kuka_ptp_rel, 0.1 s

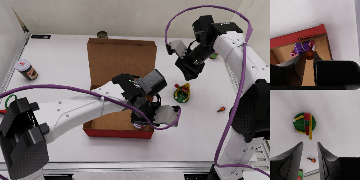R joints 7 115 107 -71 -13 -53, 407 -247 134, 16 24 -96, 87 -49 2, 30. L joints -55 112 93 -53 20 49, 216 -58 97, -11 -42 -90, -96 29 -2, 18. Camera -1 5 702, 51 -4 -86, -2 -100 4

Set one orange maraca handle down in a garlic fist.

L: PTP_REL {A1 0.01, A2 -0.04, A3 -0.12, A4 0.15, A5 0.00, A6 0.01}
L: GRIP(0.0)
